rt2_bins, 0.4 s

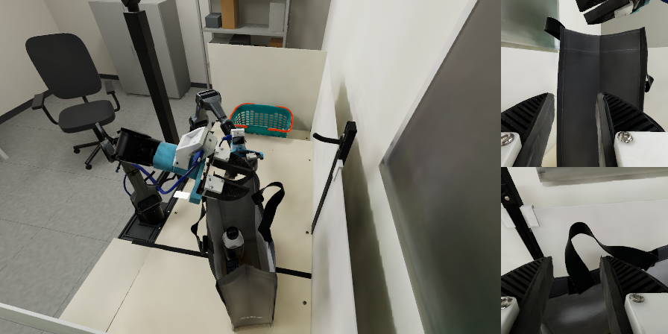R 417 -402 454, 93 12 -35, 8 -99 -12, 42. L 375 -241 318, 31 -91 26, -94 -33 -3, 34. Camera 500 -743 839, -14 70 -70, 98 20 0

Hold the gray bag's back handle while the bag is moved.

0 123 127 130 127 127 126 139 128 130 128 127 128 129 157
